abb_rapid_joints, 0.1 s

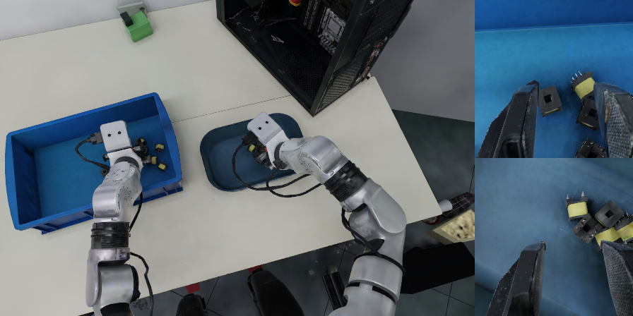R joints -68 -50 45 19 72 64 1, 385 -137 61, 46 27 -84, 47 -88 -2, 32. L joints -64 26 -20 42 -46 45 18, 481 155 62, 78 1 -63, 1 -100 0, 33. Camera 118 -9 761, 35 -9 -93, -25 -97 0
T_ROB_R: MoveAbsJ [-67.5,-49.9,45.4,19.3,71.7,63.7,1.0], vmax, fine, tool0;
T_ROB_R: g_MoveTo 31.6;
T_ROB_L: MoveAbsJ [-63.9,26.4,-19.9,41.9,-46.4,44.6,17.9], vmax, fine, tool0;
T_ROB_L: g_MoveTo 32.6;

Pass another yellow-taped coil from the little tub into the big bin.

T_ROB_R: MoveAbsJ [-73.3,-47.9,58.7,24.7,54.0,54.1,20.2], vmax, fine, tool0;
T_ROB_R: g_MoveTo 32.4;
T_ROB_L: g_MoveTo 33.4;
